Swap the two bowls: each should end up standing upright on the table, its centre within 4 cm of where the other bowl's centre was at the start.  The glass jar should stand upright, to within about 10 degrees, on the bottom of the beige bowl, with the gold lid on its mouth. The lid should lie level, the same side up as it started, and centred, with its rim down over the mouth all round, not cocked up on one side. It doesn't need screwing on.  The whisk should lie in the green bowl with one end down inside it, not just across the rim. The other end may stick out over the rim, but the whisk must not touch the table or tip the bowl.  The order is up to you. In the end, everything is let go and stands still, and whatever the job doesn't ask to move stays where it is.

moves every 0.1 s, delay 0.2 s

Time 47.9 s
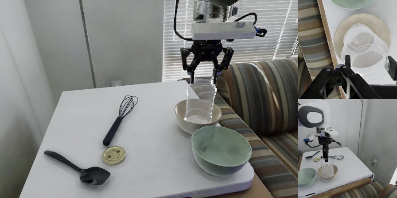C532 R539572385502600501400502502060e602440309

R497514502
R497512502
R497509502
R496507502
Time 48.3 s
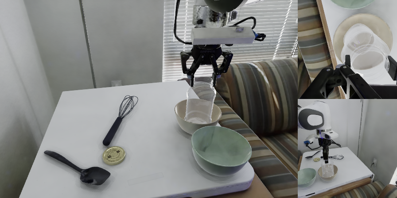C532 R539574385502600501400502502060e602441310

R496506502
R496505502
R497505502499501502524
R497505503499501502524
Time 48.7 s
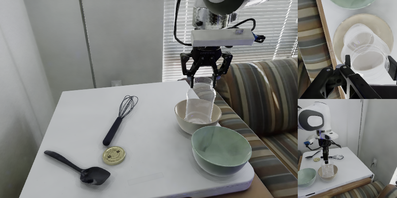C532 R539575384502600501400502502060e601441310

R497504503499500501524
R498504502499499501518
R499504501499499500509
R499504501
